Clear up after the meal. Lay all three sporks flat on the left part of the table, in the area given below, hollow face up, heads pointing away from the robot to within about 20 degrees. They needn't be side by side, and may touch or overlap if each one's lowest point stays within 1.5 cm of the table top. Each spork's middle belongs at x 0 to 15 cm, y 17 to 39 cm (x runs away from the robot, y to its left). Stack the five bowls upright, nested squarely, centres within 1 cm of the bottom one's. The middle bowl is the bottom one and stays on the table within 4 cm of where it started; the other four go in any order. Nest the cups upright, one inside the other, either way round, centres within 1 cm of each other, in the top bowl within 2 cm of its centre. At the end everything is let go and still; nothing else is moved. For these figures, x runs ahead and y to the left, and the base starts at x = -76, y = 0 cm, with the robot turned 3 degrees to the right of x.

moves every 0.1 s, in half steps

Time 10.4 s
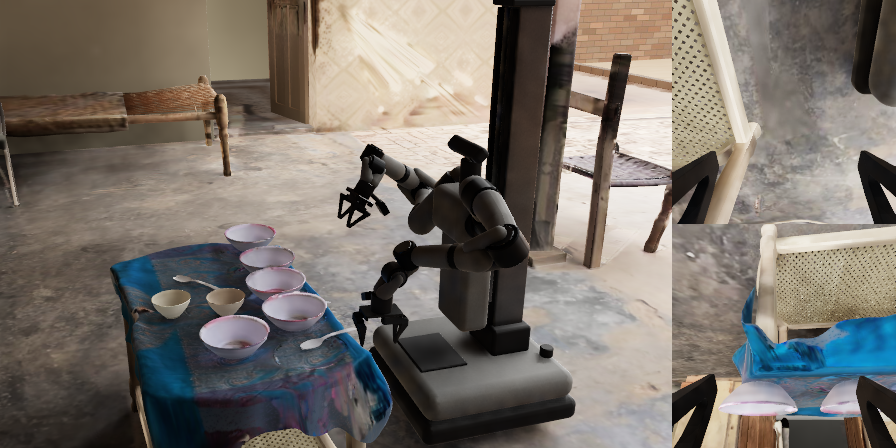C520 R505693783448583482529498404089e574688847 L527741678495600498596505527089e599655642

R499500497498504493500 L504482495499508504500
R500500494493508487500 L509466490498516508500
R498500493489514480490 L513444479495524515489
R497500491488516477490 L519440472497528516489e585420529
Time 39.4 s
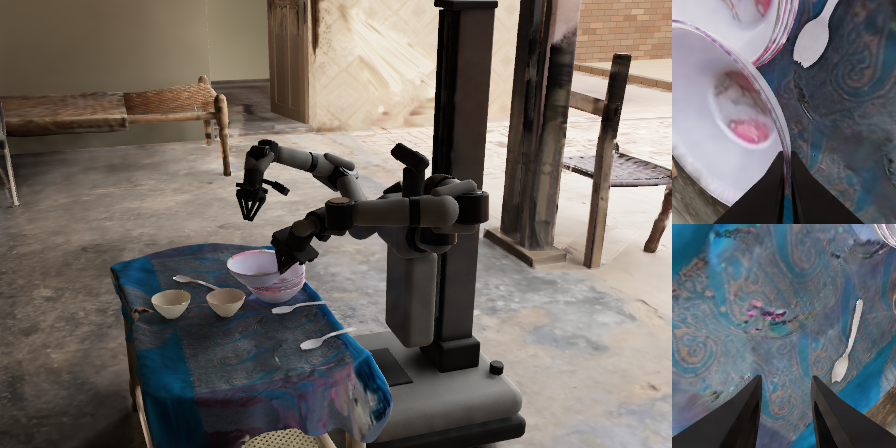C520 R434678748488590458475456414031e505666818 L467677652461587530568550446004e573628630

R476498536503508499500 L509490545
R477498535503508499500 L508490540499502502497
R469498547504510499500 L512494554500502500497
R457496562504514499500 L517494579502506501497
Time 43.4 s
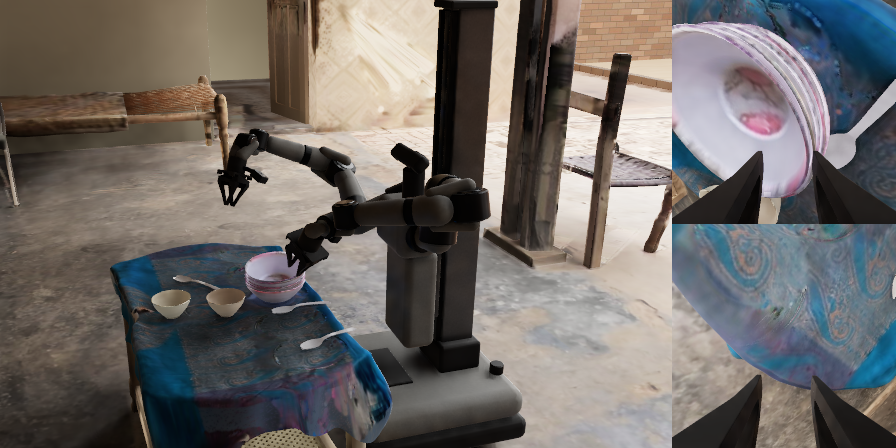C520 R418676773482592466456462419031e502661817 L472688678461586533565551444031e573627631

L509480492
L517462485
L490456472498498499500
L459464456497494497500
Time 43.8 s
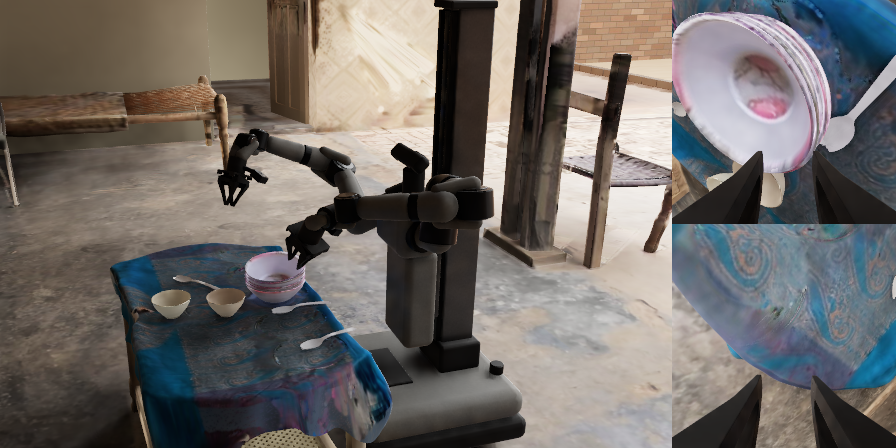C520 R418676773482592466456462419031e502661817 L471681674461586532566550444031e574627631

L462478467497496497500
L462502486498500493500
L448510486498500493500
L434512477496496492500
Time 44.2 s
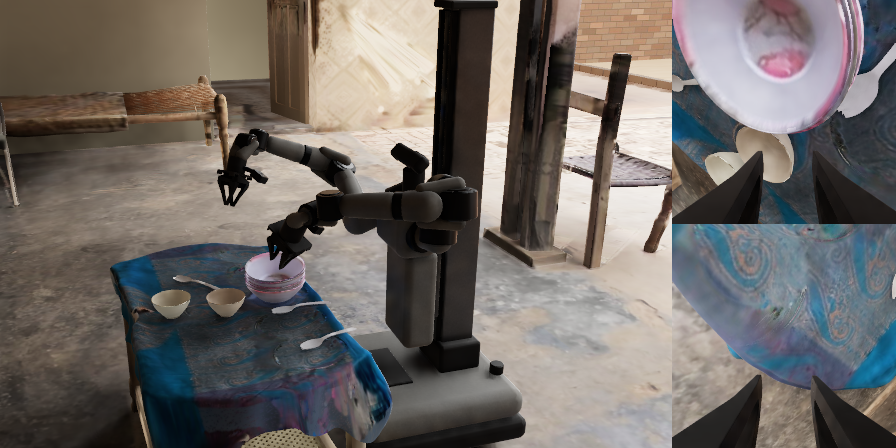C520 R418676773482592466456462419031e502661817 L460680669462588529568548445031e565627630

L460512487497498495500
L457512491497498495505
L443510482497498495505
L431510472495496494500
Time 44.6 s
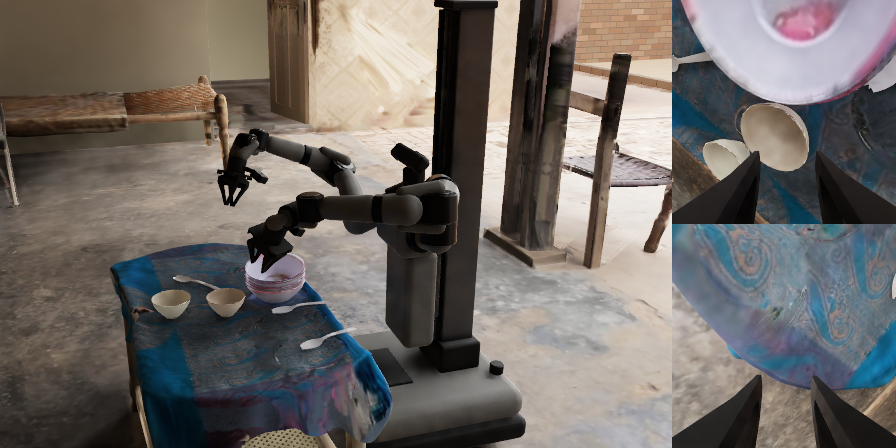C520 R418676773482592466456462419031e502661817 L449681665463589527571546446035e554629629

L460514487495498494500
L459512491497500495500
L445510483495498494500
L433514475495496494500
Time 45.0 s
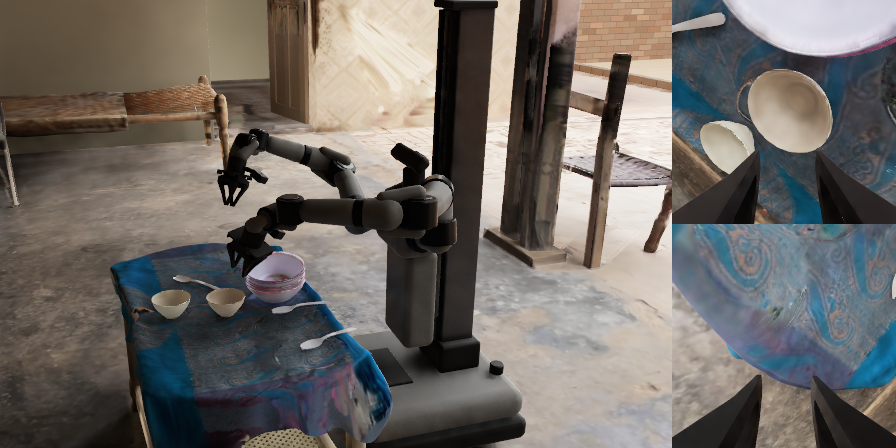C520 R418676773482592466456462419031e502661817 L438682661464590523574543448035e543632630

L461514492498500493500
L460512494498500493500
L446510485495500494500
L434512477495498494505
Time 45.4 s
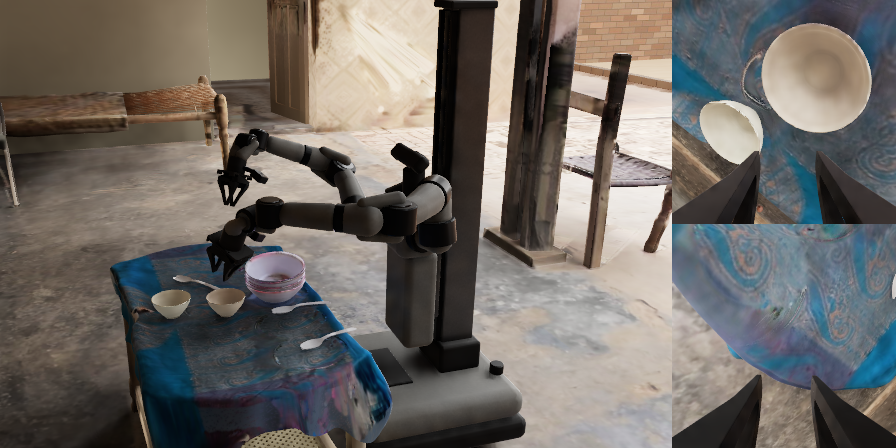C520 R418676773482592466456462419031e502661817 L427683657466592521576540449036e532636632

L463516492498500493500
L462514494
L456510488497500495500
L455514484497496495500
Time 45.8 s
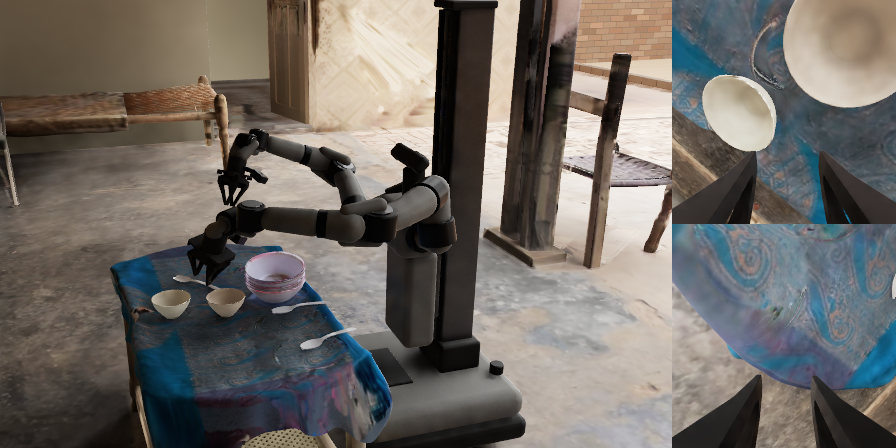C520 R418676773482592466456462419031e502661817 L417684654467593519578538450039e522640637

L468516496497500495500
L475510499
L487504496
L492512498
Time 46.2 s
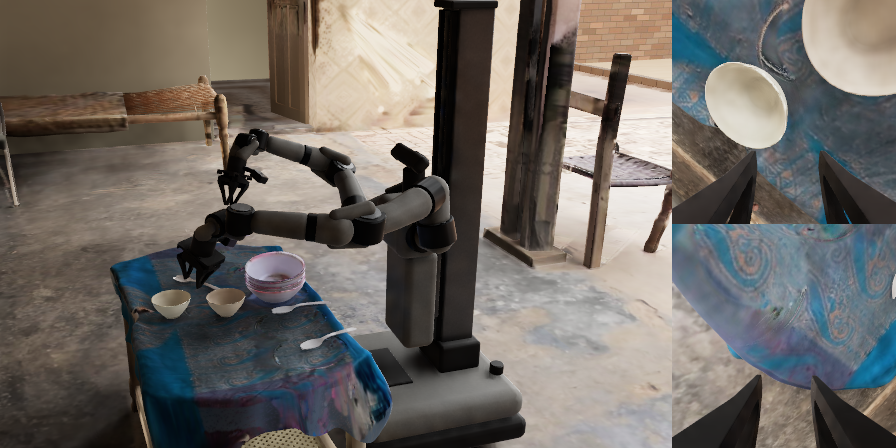C520 R418676773482592466456462419031e502661817 L412685653468593519579537450039e516642640

L494518498497502495500
L496518501
L496516501
L496512501
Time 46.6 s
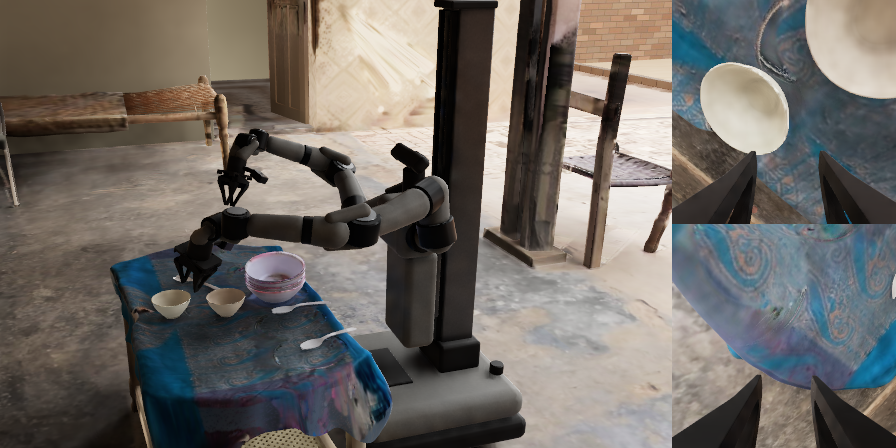C520 R418676773482592466456462419031e502661817 L410688654470594518579535450039e514644642

L497512497
L496514499
L498512499
L500508500
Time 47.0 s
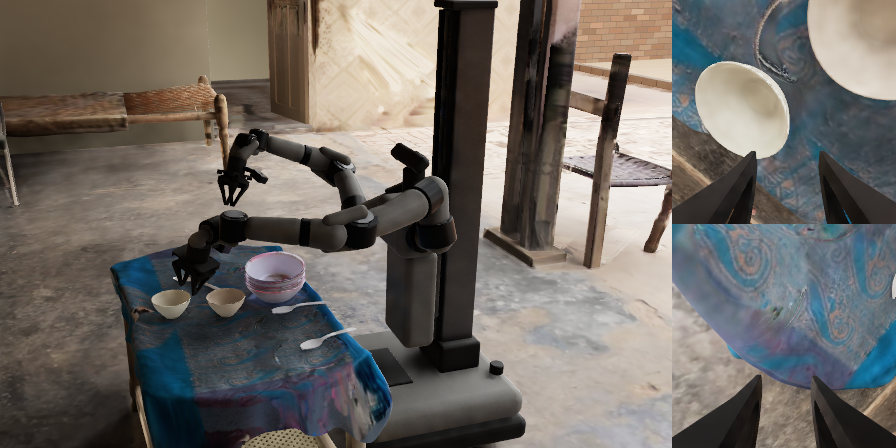C520 R418676773482592466456462419031e502661817 L409690653470594518579535450039e512645643

L503502499
hold
hold
hold
hold
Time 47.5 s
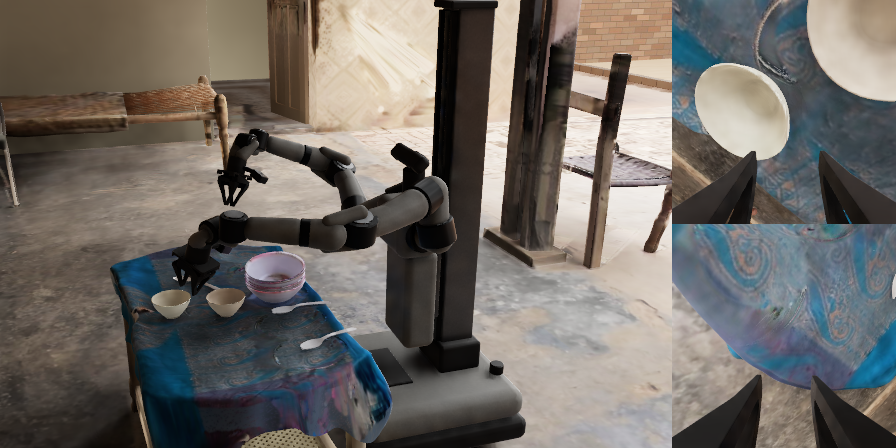C520 R418676773482592466456462419031e502661817 L409690654470594518579535449039e512646643

hold
hold
L492526504
L483550507
L483562514
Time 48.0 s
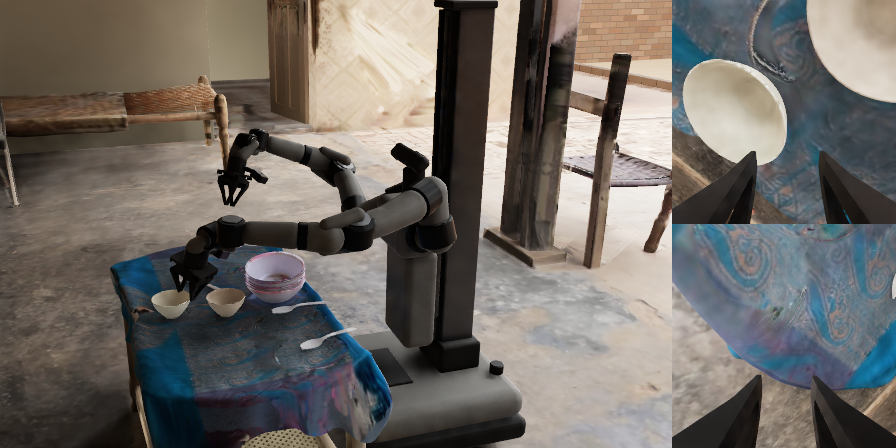C520 R418676773482592466456462419031e502661817 L408694653470594517579534449039e511647644

L484556518
L488536513502500501488
L491522510502500501488
L494510505499500502466
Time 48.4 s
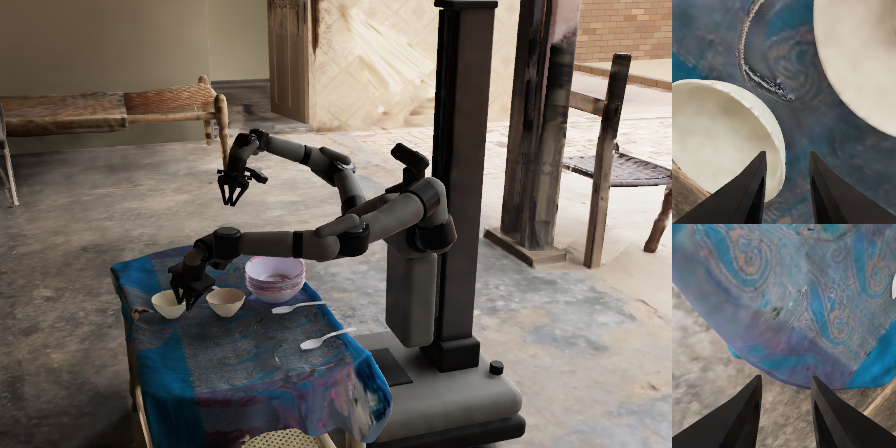C520 R418676773482592466456462419031e502661817 L406702655472594517580533449027e508651646

L497506503499500502473
L497500503502500501488
hold
hold
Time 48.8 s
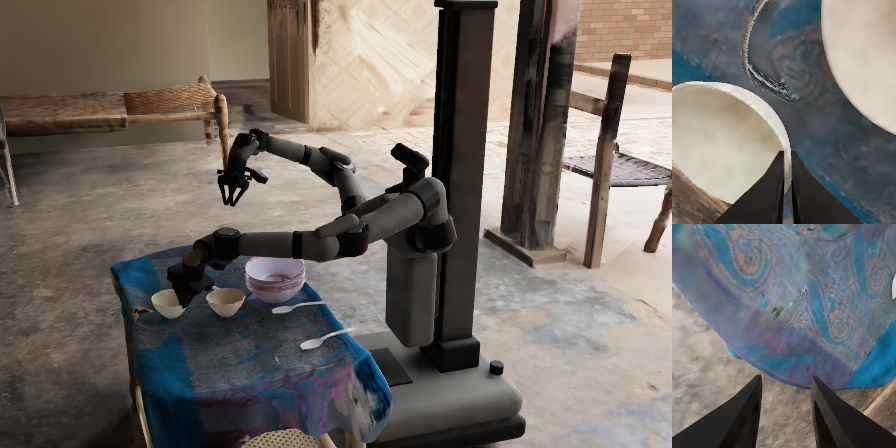C520 R418676773482592466456462419031e502661817 L405702655471594518579534450004e508651646

L499504502
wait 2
L501484503
L503464503
L524436510
L541408521
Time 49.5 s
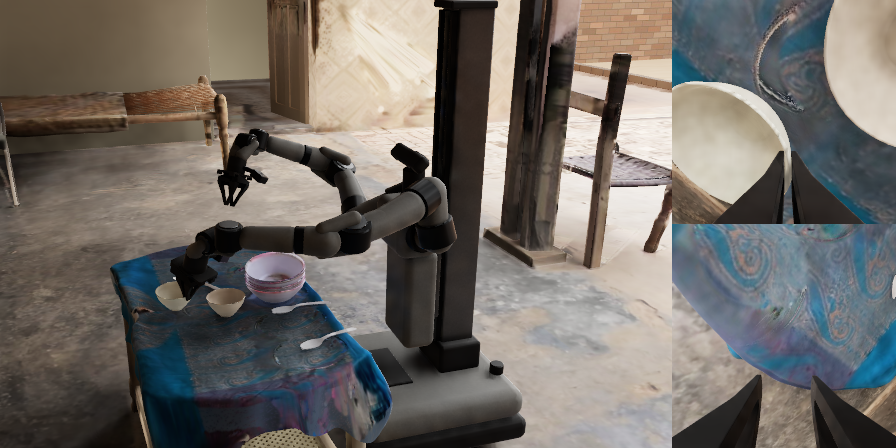C520 R418676773482592466456462419031e502661817 L408696660472594520578534448004e511648644

L559400519
L568408511497494503496
L579424516
L583430524
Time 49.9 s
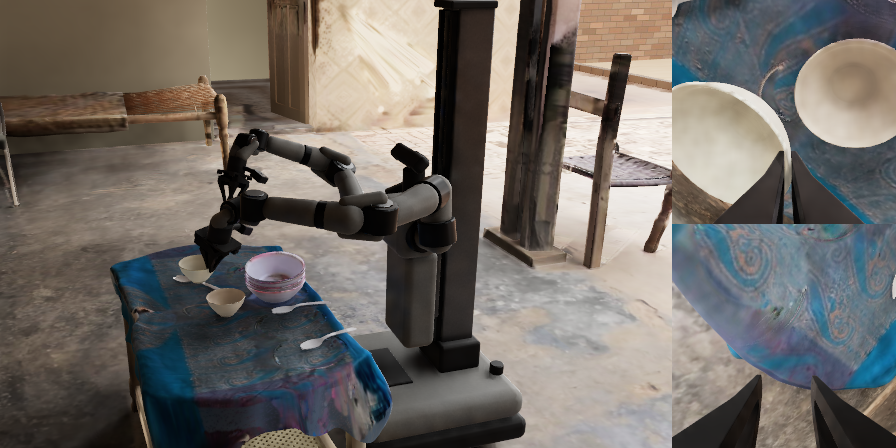C520 R418676773482592466456462419031e502661817 L424681666473594518579533448004e525636637

L575446521
L563460520e565472479
L563472520e560478481
L567484521
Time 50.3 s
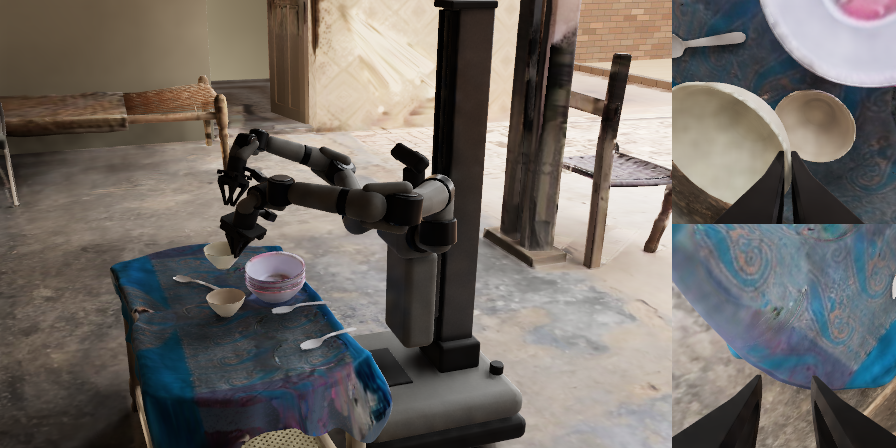C520 R418676773482592466456462419031e502661817 L438675672472594518579533448004e538629634

L563486520
L562486524
L536488511
L538488512
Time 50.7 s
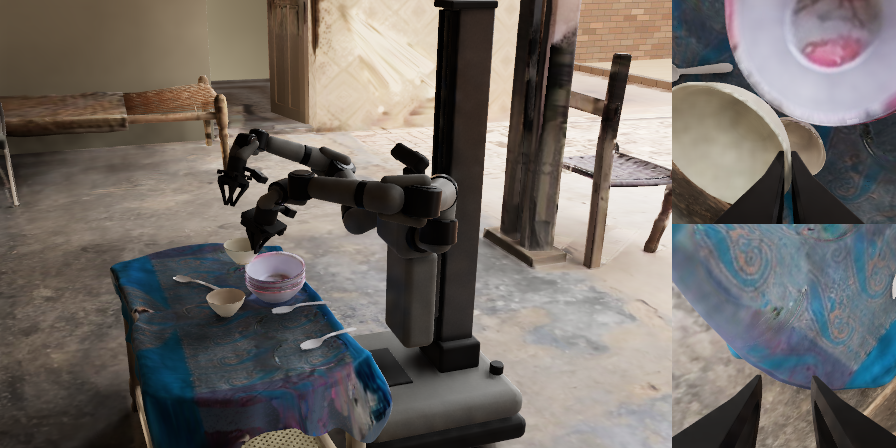C520 R418676773482592466456462419031e502661817 L449675676472594517579533448004e547625633

L553494519
L568492530
L536488513
L529494507
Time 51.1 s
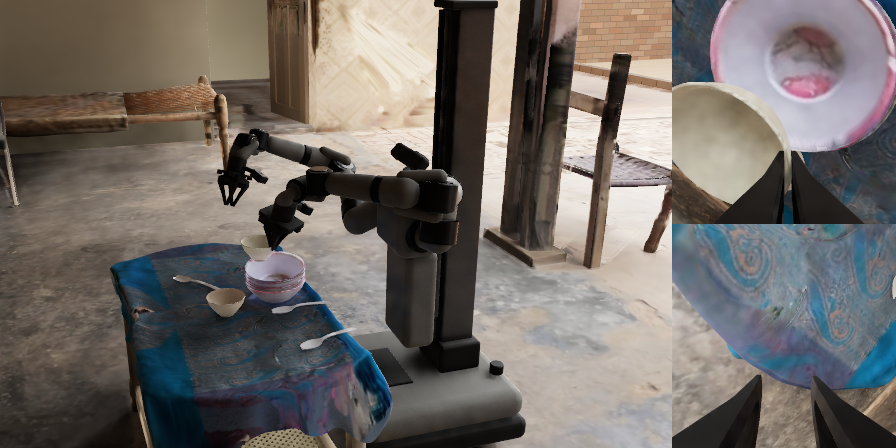C520 R418676773482592466456462419031e502661817 L459674681472594517578533447004e556623633

L536500511
L544502520
L531496514
L523496507
